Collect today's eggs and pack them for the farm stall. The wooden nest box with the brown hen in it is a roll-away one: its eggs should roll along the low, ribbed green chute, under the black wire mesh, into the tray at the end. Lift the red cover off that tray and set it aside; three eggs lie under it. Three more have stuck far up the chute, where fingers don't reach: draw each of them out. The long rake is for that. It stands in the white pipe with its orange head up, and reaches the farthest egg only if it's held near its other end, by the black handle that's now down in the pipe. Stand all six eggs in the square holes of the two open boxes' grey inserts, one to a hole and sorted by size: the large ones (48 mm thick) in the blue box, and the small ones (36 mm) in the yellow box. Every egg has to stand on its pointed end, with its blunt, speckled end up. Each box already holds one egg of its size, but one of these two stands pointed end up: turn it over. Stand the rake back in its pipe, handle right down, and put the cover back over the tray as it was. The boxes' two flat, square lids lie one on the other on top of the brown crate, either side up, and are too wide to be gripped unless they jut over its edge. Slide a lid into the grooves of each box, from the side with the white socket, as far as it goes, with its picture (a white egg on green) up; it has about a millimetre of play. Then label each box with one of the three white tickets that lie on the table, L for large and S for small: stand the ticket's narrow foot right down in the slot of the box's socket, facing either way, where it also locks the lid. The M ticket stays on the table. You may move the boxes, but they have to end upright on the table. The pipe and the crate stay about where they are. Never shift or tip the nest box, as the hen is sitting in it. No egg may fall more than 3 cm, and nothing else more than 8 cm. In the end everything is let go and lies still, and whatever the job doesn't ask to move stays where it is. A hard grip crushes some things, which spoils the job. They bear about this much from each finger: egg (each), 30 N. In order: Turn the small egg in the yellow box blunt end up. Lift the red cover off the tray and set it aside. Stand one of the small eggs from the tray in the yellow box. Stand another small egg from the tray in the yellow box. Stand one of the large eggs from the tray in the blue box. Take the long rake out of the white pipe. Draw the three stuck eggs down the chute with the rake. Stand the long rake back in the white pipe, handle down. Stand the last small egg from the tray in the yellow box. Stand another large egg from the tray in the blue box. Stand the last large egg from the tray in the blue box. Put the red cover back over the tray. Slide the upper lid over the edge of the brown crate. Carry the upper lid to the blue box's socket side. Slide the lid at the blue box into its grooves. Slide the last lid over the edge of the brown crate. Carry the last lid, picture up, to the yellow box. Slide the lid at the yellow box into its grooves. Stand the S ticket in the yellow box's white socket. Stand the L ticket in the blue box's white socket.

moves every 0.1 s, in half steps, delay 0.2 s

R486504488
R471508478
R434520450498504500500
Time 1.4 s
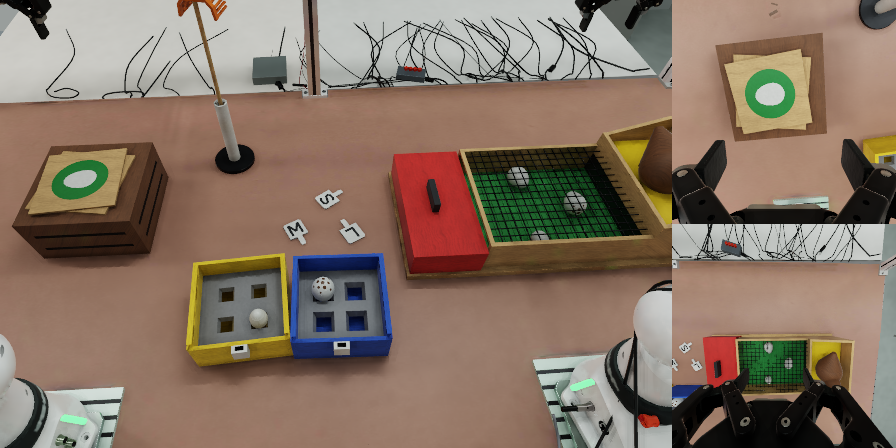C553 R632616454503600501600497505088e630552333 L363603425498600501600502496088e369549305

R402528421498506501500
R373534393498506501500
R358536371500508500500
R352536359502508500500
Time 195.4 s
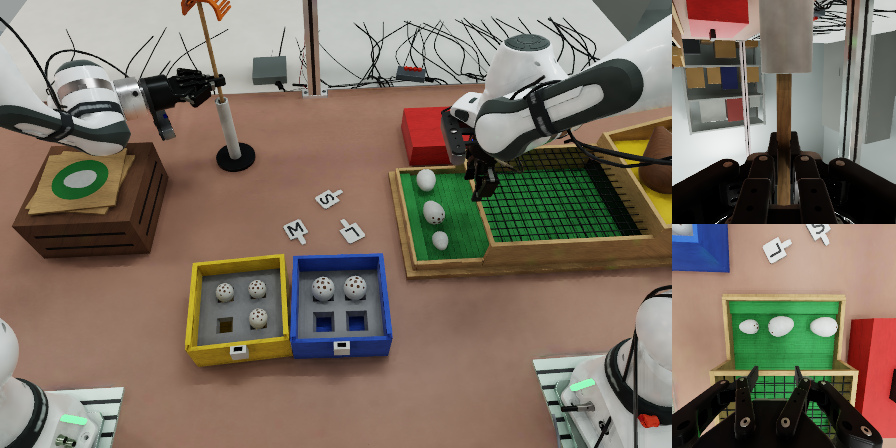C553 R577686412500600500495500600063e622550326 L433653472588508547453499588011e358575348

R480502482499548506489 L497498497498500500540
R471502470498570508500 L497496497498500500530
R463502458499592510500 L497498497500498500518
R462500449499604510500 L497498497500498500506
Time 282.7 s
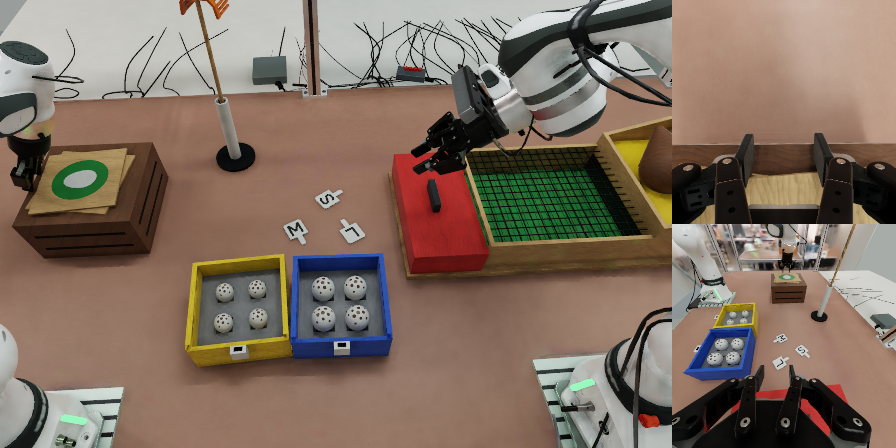C553 R540657405427568502503500600045e628548313 L324685417455589497494501600050e363556323

hold
L500502500
L500504500
L500504500
L500504500
L500504500
L500504500
L500504500
L500504500
L500504500
L500504500
L500504500
L500504498
L500504498
L500504498
L500504498
L500504498
L500504498
hold
L500502498
L500500498
L500498498
L500496498
L500496498
L500496498
L500496498
L502496499
L504496499
L511496499
L517496498
L525494500
L531494500
L539492500
L542492498
L542490496
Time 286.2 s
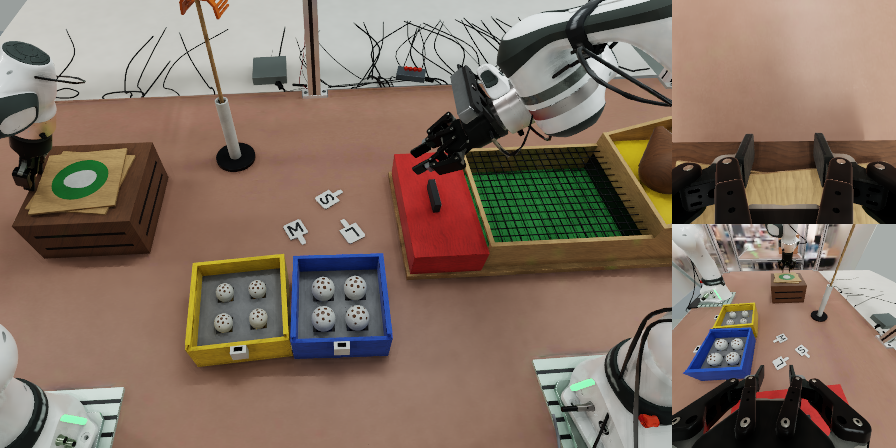C553 R540657406427568502503500600045e628548313 L326685418454589497495500600050e363556323

L543490494
L545488495
L547486493
L550484492
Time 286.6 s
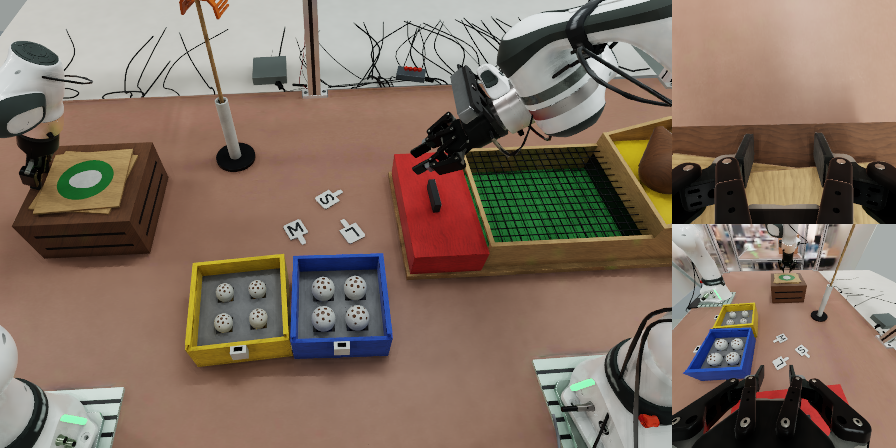C553 R540657406427568502503500600045e628548313 L329685418454589498496500600050e364556323

L550484492
L552482491
L552480491
L552478491
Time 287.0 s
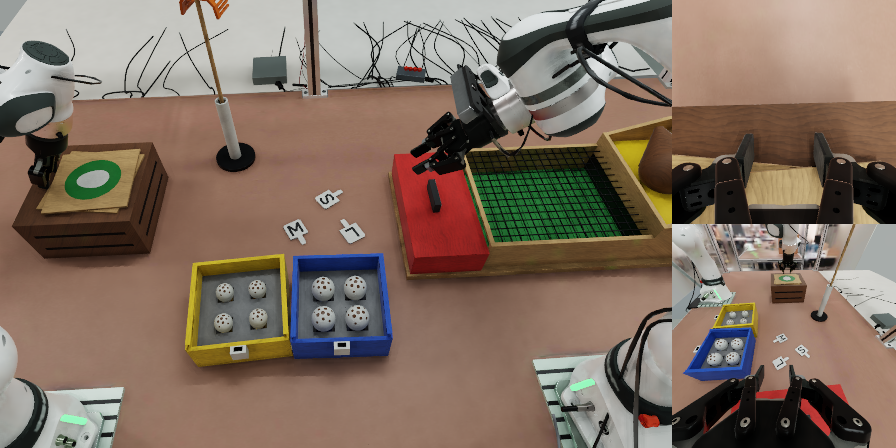C553 R540657406427568502503500600045e628548313 L333685419454589498496500600050e365556323

L552476491
L550474490
L548472492
L537466491
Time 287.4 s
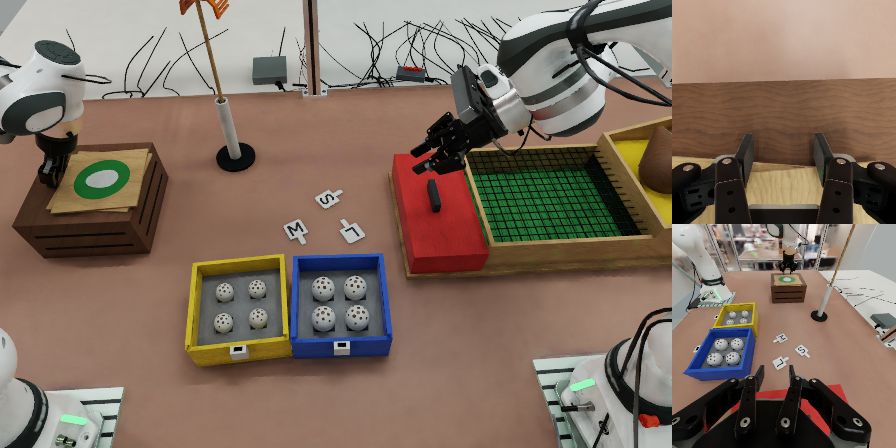C553 R540657406427568502503500600045e628548313 L339685419454589498496500600050e366556324

L525462490
L511456490
L499452489
L495450488
